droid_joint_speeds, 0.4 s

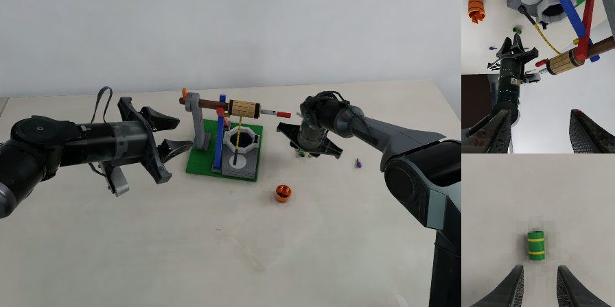R joints 19 127 -90 -13 49 59, 453 -196 46, 23 -11 -97, -54 -84 -4, 28. L joints -3 82 -57 -66 45 -82, 338 103 280, 46 -71 -53, 88 45 16, 48. Camera -2 27 714, 56 -3 -83, -5 -100 0

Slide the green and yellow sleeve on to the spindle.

[0.00, 0.07, -0.13, -0.01, 0.06, -0.07, 0.72, 0.00, 0.00, 0.00, 0.00, 0.00, 0.00, 0.52]
